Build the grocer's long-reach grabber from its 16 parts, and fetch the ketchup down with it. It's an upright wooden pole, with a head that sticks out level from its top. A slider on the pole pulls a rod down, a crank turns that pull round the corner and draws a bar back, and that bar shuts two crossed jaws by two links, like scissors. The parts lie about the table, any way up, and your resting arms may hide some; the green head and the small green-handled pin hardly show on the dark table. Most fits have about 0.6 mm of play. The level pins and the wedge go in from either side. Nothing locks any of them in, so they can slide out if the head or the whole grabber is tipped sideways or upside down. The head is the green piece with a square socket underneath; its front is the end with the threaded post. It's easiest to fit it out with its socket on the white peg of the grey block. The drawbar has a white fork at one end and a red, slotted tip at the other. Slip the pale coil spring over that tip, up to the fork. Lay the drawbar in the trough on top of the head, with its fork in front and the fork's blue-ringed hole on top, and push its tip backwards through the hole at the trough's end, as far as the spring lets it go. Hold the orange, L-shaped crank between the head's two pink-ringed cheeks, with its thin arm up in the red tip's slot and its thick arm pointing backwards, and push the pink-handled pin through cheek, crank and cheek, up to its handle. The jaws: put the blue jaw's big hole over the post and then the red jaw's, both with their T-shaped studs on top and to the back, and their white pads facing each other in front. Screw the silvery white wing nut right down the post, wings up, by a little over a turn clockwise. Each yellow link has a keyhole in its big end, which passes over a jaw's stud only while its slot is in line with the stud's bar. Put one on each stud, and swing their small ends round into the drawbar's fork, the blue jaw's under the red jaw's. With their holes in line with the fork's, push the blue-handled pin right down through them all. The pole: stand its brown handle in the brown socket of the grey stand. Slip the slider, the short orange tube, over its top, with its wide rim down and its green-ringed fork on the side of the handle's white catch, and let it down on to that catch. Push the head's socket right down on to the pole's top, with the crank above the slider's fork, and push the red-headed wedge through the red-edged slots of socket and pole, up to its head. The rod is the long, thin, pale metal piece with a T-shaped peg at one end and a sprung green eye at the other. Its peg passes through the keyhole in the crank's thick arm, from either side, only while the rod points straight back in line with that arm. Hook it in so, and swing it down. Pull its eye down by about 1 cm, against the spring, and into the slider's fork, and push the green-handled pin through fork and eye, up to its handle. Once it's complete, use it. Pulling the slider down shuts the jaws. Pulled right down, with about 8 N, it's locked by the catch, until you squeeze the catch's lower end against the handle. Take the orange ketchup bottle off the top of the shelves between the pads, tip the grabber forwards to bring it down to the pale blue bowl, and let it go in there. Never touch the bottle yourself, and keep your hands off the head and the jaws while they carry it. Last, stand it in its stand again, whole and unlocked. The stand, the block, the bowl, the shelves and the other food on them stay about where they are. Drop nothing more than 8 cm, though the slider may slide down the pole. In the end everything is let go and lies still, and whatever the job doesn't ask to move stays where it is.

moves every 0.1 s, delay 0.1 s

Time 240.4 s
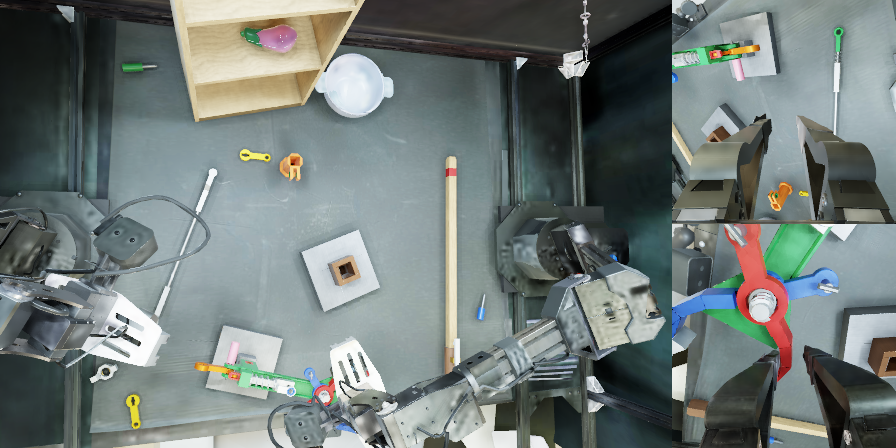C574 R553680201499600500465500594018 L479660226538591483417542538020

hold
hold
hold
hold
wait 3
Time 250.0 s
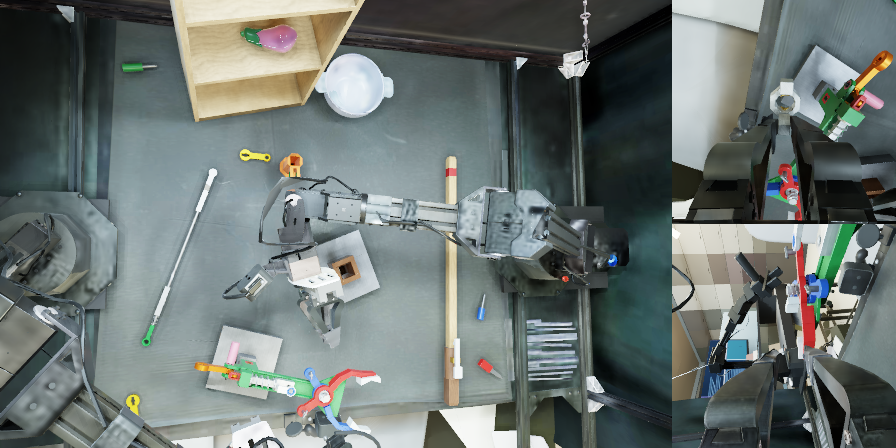C574 R545671213522512403492599510018 L514667182498600502473497596008

L505488496497500497492
L501489495498501498492
L500490495498501498492
L501490495498501497492
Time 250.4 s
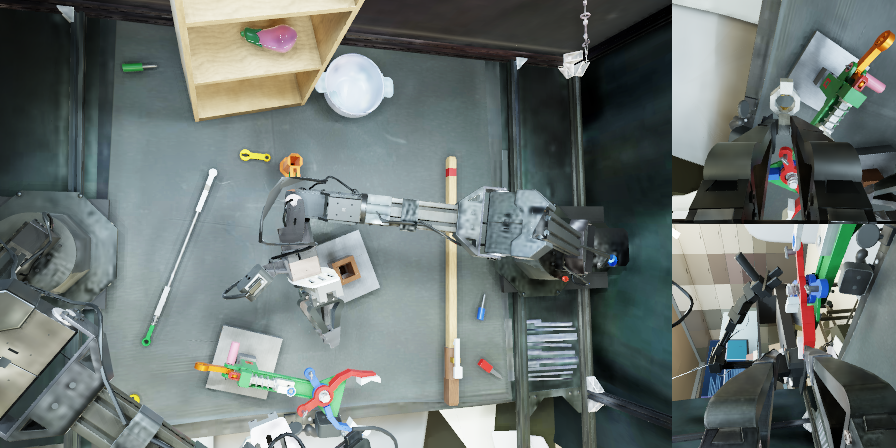C574 R545671213522512403492599510018 L518666182498600502473497596008

L501490496498501497492
L501490496498501497492
L500490495498501497492
L500490495498501497492
L500490496498500497492
L500490496498500497492
L500490496498501498492
L500490496498501498492
L500490496498500498492
L500490496497500497492
L501489495497501497492
L500489496498501497492
L500489497498500498492
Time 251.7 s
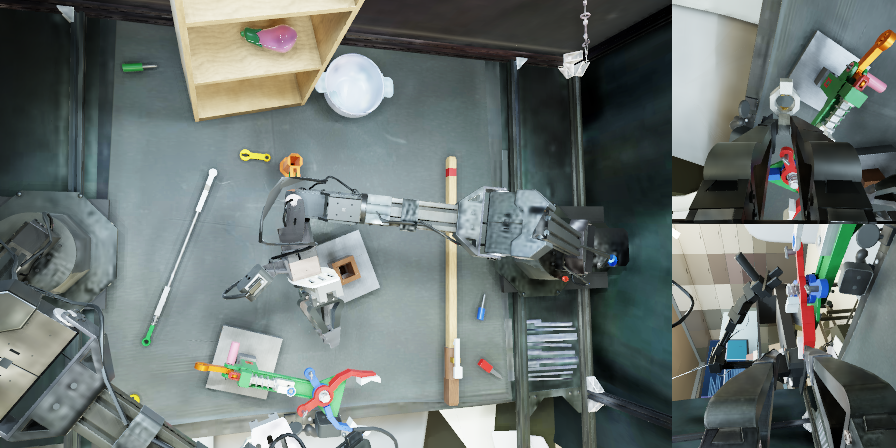C574 R545671213522512403492599510018 L518666182498600502473498596008

L500489496498500497492
L500489496498501497492
L500489496498501497492
L500489496498500497492
L524485502498503497492
L549481508498506497492
L565483519498507498492
L569486528498506498492
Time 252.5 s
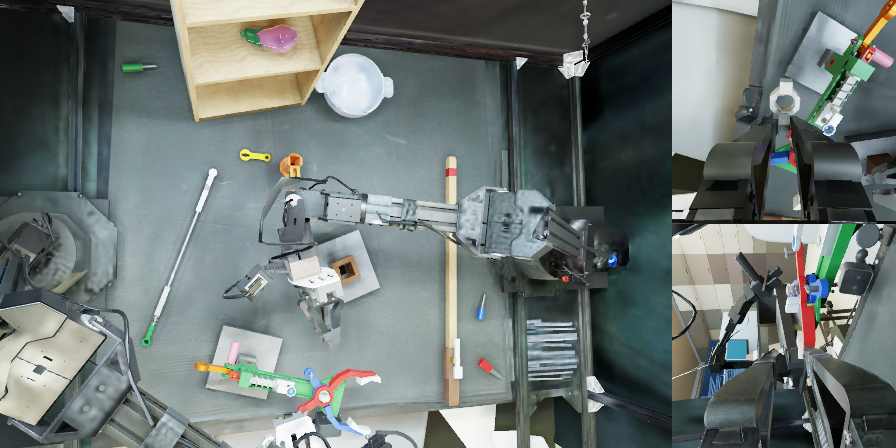C574 R545671213522512403492599510018 L524665182498600502479498598008

L557493527497504497492
L543498523497504497492
L524500511498503497492
L511500502498501497492
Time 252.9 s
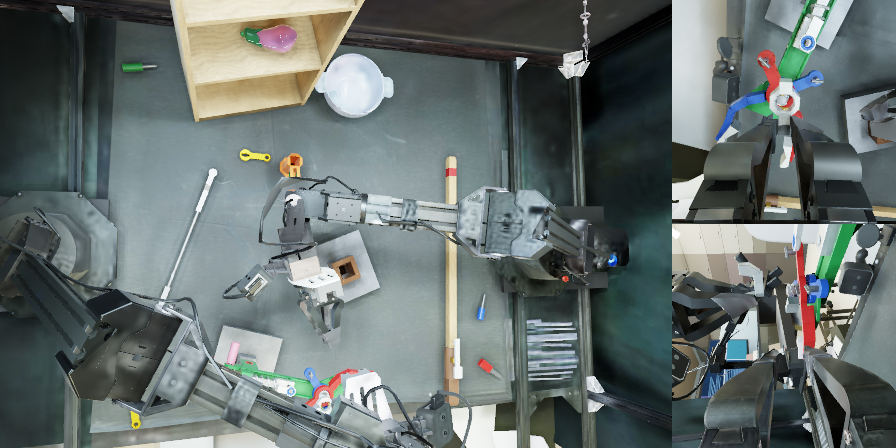C574 R545671213522512403492599510018 L545667194497600501486498599008

L503494497498501496492
L501492496498501496492
L499490497498501497492
L499487497498501497492
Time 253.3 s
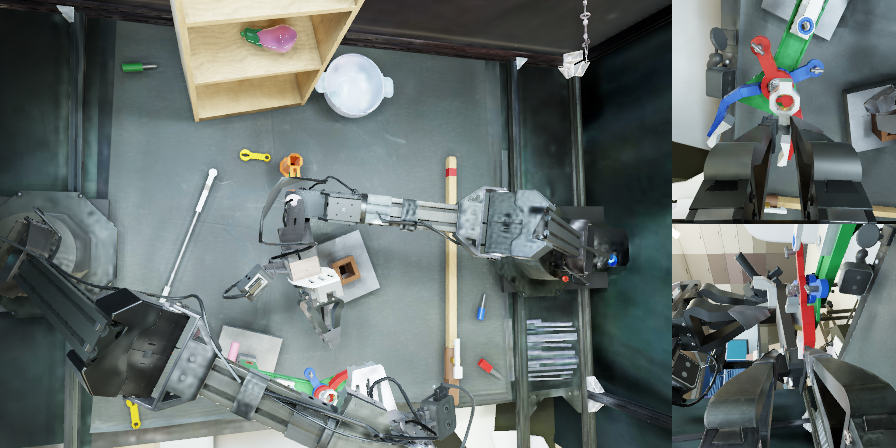C574 R545671213522512403492599510018 L548670194497600501486499599008

L499486498499501497492
L499486498499500497492
L499486497498500497492
L499487497498500497492
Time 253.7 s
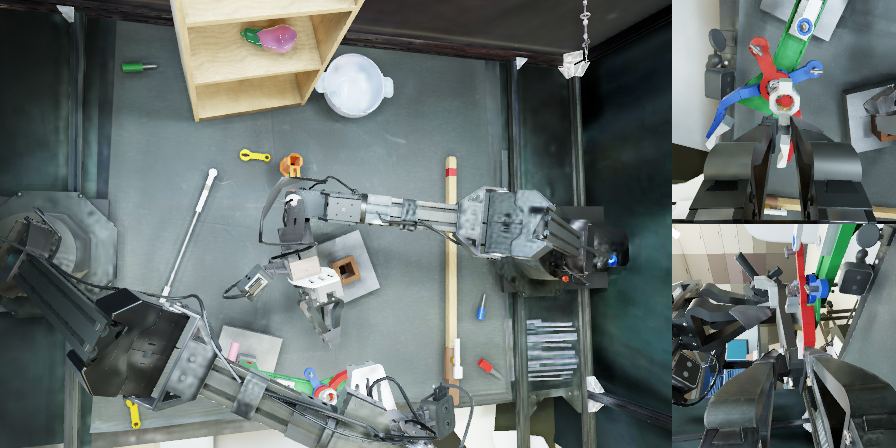C574 R545671213522512403492599510018 L547670195497600501486498599008

L499487497498500497492
L500486497498500496492
L499486497498500497492
L499486498499500497492
L499486498499500497492
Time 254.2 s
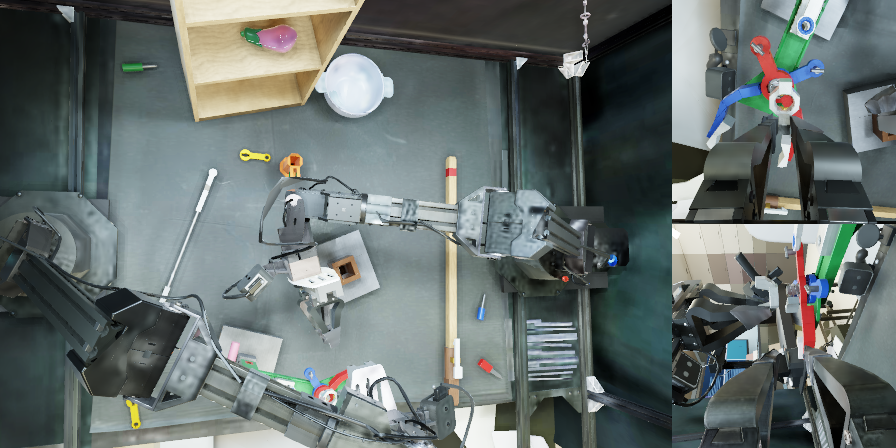C574 R545671213522512403492599510018 L548670194497600501486498599008

L499485497498500496492
L500485497498500496492
L499486497498500497492
L499485497498500497492
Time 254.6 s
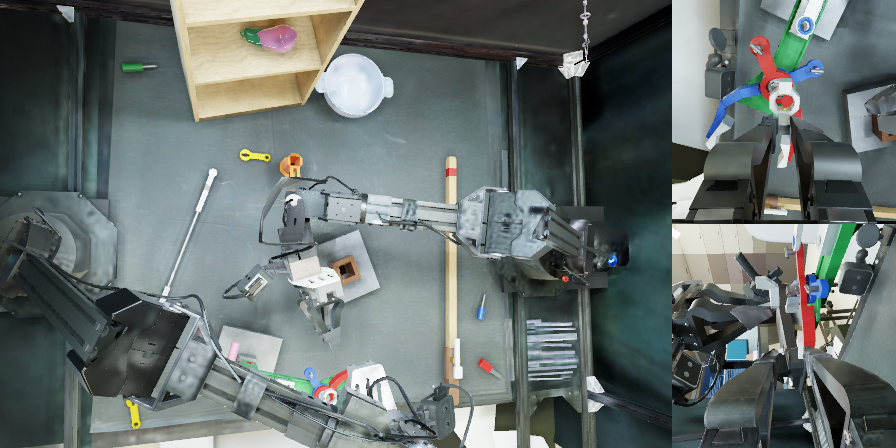C574 R545671213522512403492599510018 L548670194497600501486498599008

L499479497498500495492
L498473498497500494492
L498474497497500494492
L499474497497500494492
L498478497497500495492
L498479497498500495492
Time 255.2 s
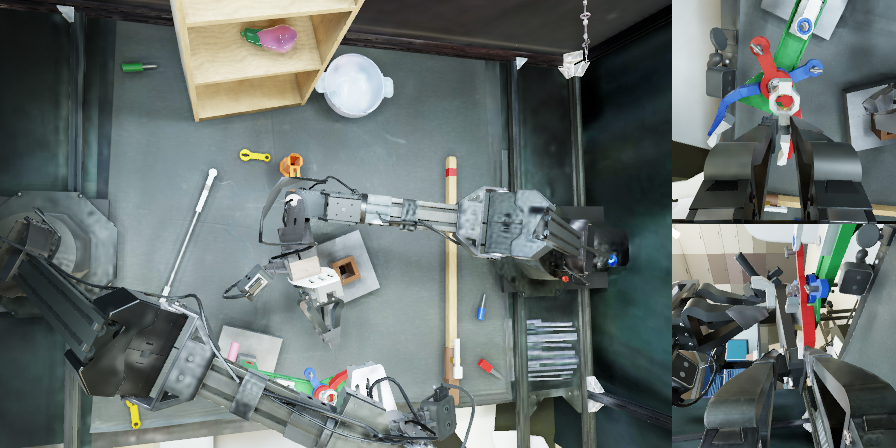C574 R545671213522512403492599510018 L548669195498600501486499599008

L499484497498500497492
L499490497499501498492
L499490497
L500490497498500497492
L500488497498500497492
L499488497498500497492
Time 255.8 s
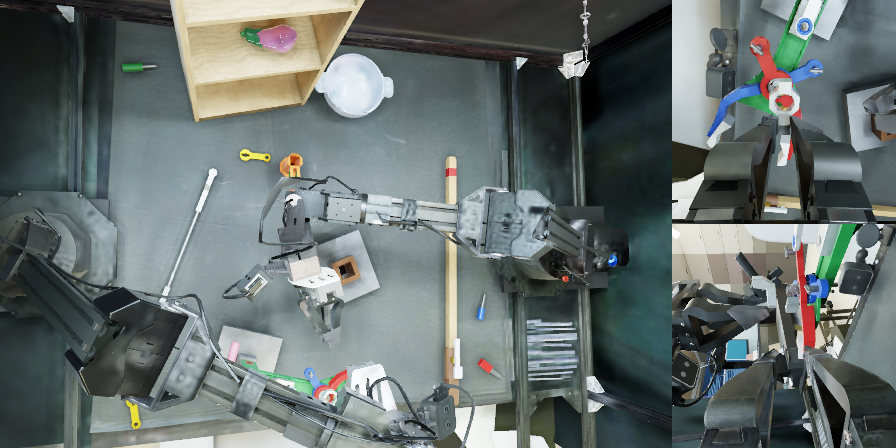C574 R545671213522512403492599510018 L547670195498600501486499599008

L499488497499500497492
L499487497499500497492
L499487497499500497492
L499487497498500497492
L499488497498500497492
L500487497498500497492
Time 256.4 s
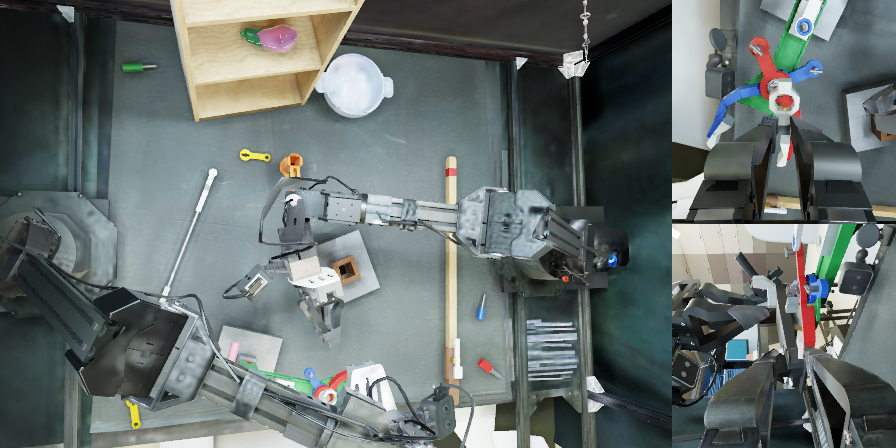C574 R545671213522512403492599510018 L547670195497600501486499599008

L499487497499500497492
L499487497499500497492
L500487497498500497492
L500487497498500497492
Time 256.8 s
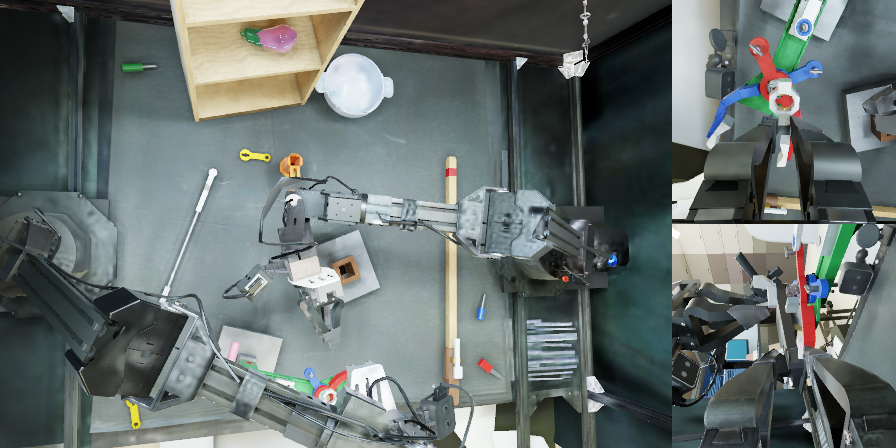C574 R545671213522512403492599510018 L547670195497600501486498599008

L500487497498500497492
L500487497499500497492
L500487497499500497492
L500488497499501497492
L500490497498501497492
L500490497498500497492
L499489497499500497492
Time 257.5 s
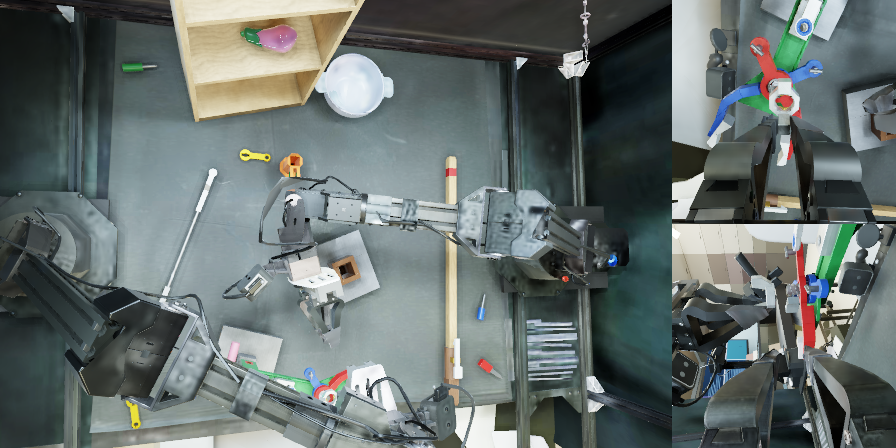C574 R545671213522512403492599510018 L548669194498600501486499599008

L499490498
L498489497
L499489498
L499489498
L499489498
L499489498
L499489498
L499489498
L490485502498500497492
L482482507498500497492
L477480510498500497492
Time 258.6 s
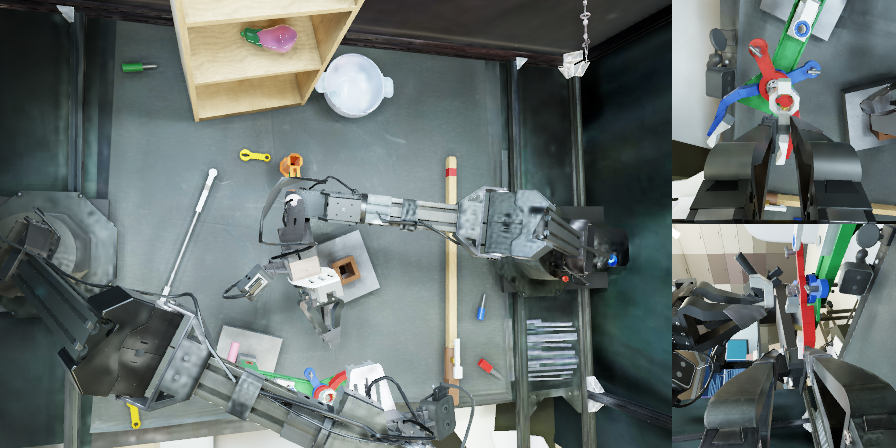C574 R545671213522512403492599510018 L546668195499600501486499599008

L475482511
L474484511
L474485511
L474485511
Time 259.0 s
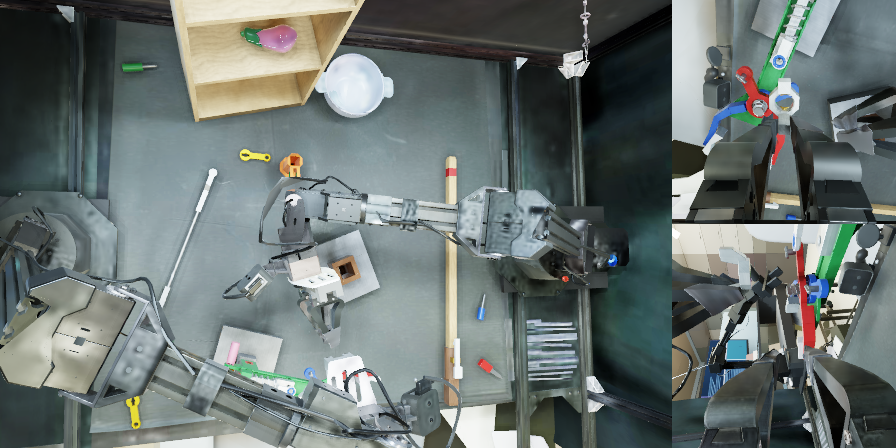C574 R545671213522512403492599510018 L538663199500600500486500599008

L474485511499500498492
L482490507
L491495502
L496499500
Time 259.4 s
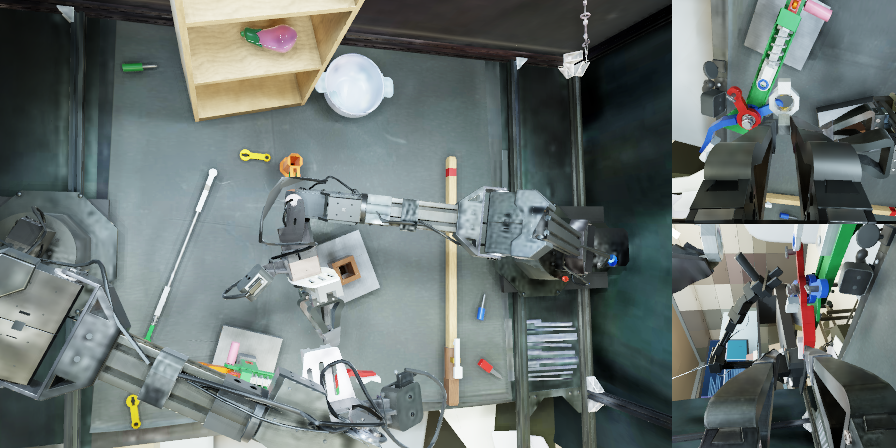C574 R545671213522512403492599510018 L531659203502600499486501599008

L497499499
L498504498500501501492
L499510498501501502492
L499509498
